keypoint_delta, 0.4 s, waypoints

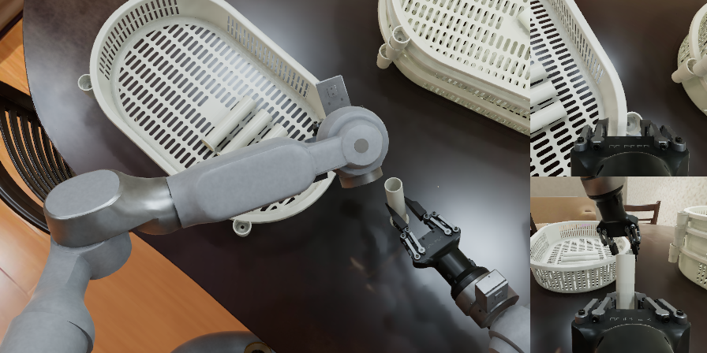R 222 1108 217, -52 36 77, 82 -2 57, 26. L 131 1129 373, 5 91 42, 94 -18 27, 46. Camera 1194, 0 97 23, 100 0 0

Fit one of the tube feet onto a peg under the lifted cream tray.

R501500501523500516479500486 L504497469450514479534493510
